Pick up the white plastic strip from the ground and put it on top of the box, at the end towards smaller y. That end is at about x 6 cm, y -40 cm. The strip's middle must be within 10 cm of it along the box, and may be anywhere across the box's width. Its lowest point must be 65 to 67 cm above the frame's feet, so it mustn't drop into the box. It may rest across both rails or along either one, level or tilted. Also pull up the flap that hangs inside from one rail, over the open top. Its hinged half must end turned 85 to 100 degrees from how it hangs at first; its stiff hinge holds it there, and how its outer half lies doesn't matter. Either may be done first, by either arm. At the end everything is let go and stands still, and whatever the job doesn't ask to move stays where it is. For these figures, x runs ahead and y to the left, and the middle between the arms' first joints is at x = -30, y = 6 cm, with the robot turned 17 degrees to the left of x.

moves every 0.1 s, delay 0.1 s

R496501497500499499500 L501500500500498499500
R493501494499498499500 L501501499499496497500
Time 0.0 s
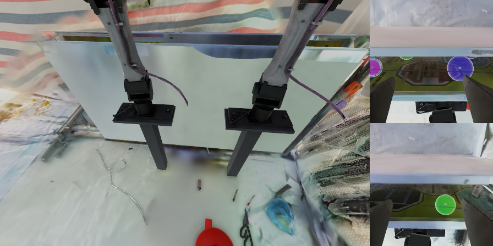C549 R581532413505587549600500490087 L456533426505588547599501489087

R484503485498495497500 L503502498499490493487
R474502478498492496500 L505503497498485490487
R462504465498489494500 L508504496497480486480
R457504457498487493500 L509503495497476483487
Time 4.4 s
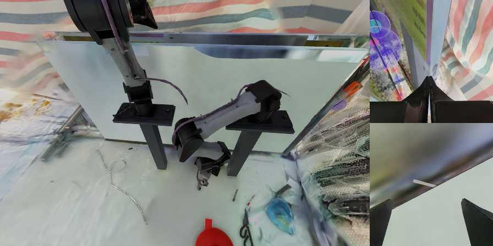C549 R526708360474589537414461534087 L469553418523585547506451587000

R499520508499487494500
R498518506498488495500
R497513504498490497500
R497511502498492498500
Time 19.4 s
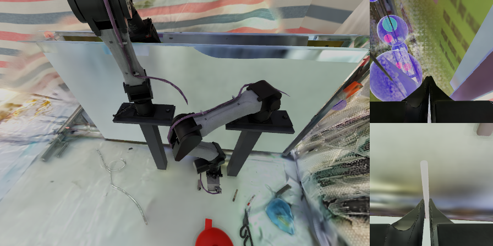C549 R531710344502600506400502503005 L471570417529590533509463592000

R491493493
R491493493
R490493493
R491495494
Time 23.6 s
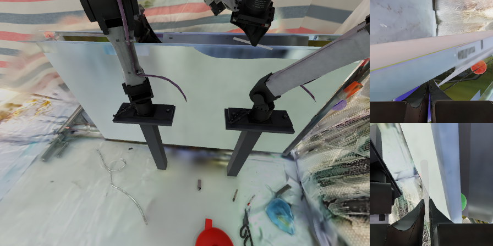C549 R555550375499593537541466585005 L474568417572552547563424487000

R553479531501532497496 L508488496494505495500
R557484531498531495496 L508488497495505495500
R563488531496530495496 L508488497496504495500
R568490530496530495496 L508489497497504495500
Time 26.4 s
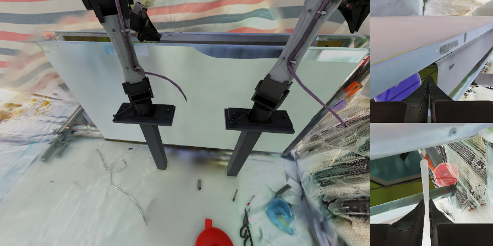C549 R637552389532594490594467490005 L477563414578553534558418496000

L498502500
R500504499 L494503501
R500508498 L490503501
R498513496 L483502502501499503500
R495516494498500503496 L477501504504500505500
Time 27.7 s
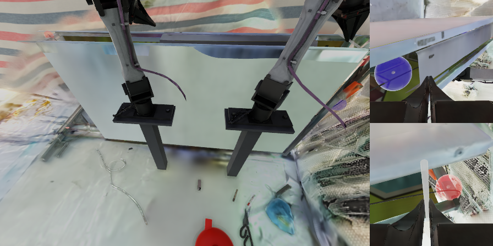C549 R638559390532594490594467489005 L469548417577554535560421490000

R493498494 L490508500500500505500
R493498494 L491508499500500505500
R494498495 L491508499500500505500
R496498497 L491508499500500505500
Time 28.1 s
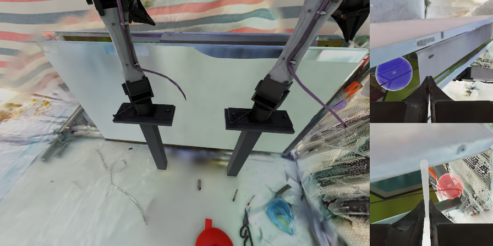C549 R638559389532594490594467489005 L469548417576554535561421489000

R497498498 L493507499499500504500
R498499499 L495506499499500503500
L497504500
hold
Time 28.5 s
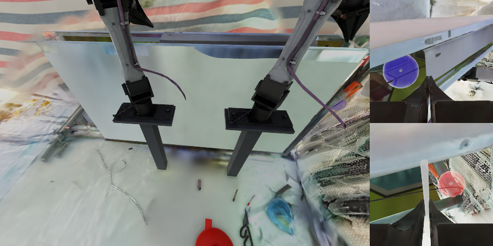C549 R637559389532594490594467489005 L467550417574557535564424490000

hold
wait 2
R499501500
R499502500
R500503500
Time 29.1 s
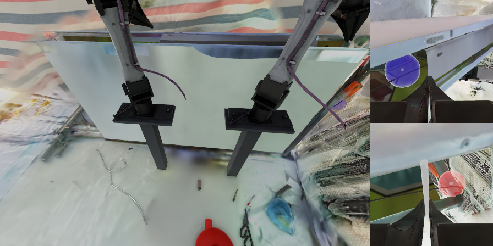C549 R637559388532594490594467489005 L467550417574558535564424490000

R500503501
R501503501
R501503501
R502503502500499500514
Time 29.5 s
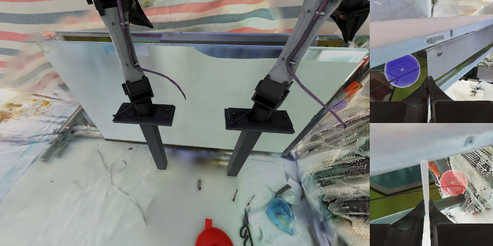C549 R636559388532594490594467489005 L467550417574558535564424490000

R502503502500499500507
R502503502
R502502502
R502501502
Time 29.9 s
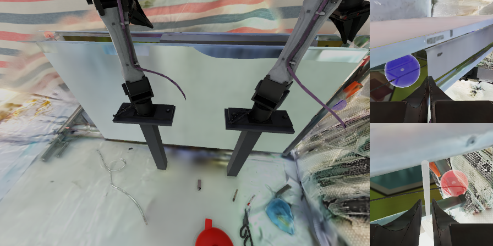C549 R636560388532594489594467489012 L467550417574558535564424490000

R502501502
R501501502
R501501501500500500508
R501501501500500500508
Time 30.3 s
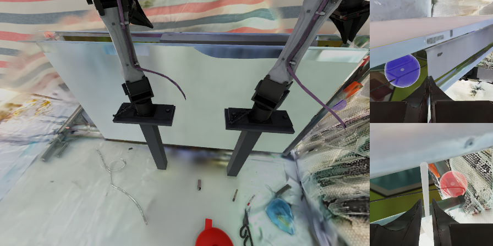C549 R636560388532594490594467490015 L467550417574558535564424490000

hold
hold
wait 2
R499498501 L501499499500500500517
R498494501 L501499499500500500517
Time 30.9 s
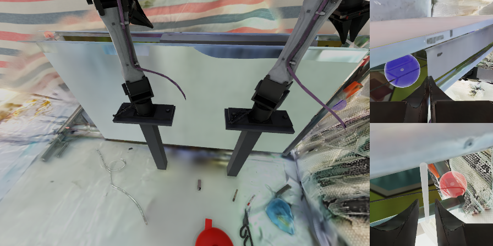C549 R636560388532594490594467490019 L467550417574558535564424490003

R495485504500500501516 L500497500500500500531
R492475506501500500516 L500496500500500500519
R492466515505501499535 L500494500501500500528
R490464522507501499527 L500492501501500500518
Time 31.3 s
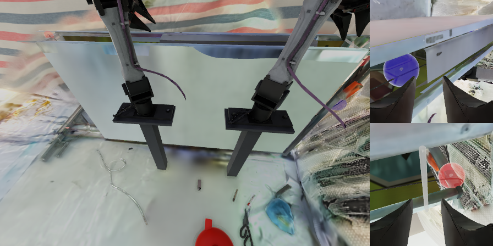C549 R635552388532594490594467490047 L467550417574558534564423491041

R490470525509501499534 L499491502502500501528
R492476525510501499520 L498490504503500501518
R493486520508501500517 L498491504503500502528
R494492516506501501507 L498492504503500502518
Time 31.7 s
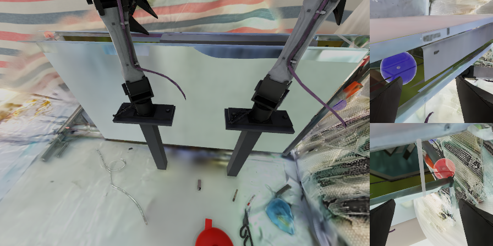C549 R633542394536593498593465487083 L467549416575557534563423492076

R495498511504502502500 L498493503503500502511
R496500509502501502500 L498493503503500502500
R496501507 L498494503
R496501506 L498493503503500502500
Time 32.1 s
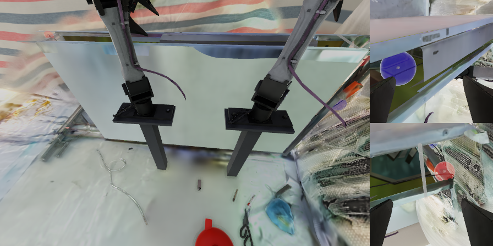C549 R633541395535594500593465486087 L467548416574557534563423491086

R496501506 L498495502
R496501506 L499497501
R497501505
R499501503
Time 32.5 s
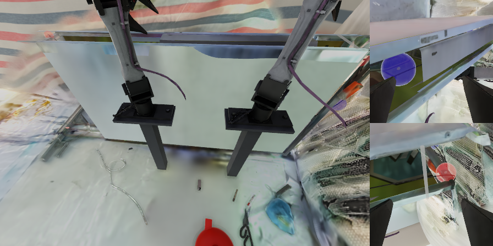C549 R632542396534594501593466486087 L467547417574557535564424490086

hold
hold
hold
hold
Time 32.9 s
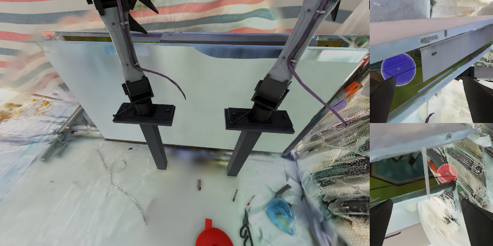C549 R632542397534594501593466485087 L467547417574557535564424490086

hold
hold
hold
hold
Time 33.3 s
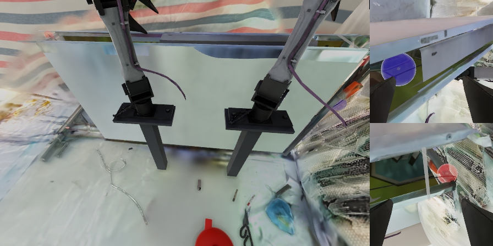C549 R632542397534594501593466485087 L467547417574557535564424490086

hold
hold
hold
hold
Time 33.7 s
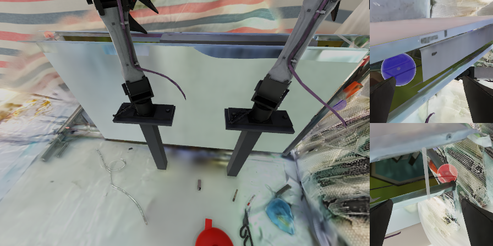C549 R632542397534594501593466485087 L467547417574557535564424490086

hold
hold
hold
hold
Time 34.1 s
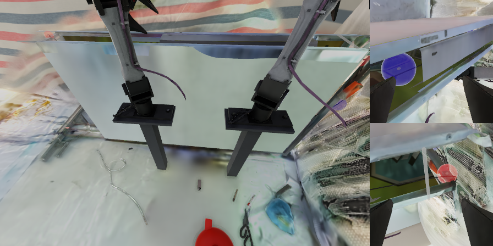C549 R632542397534594501593466485087 L467547417574558535564424490086

done
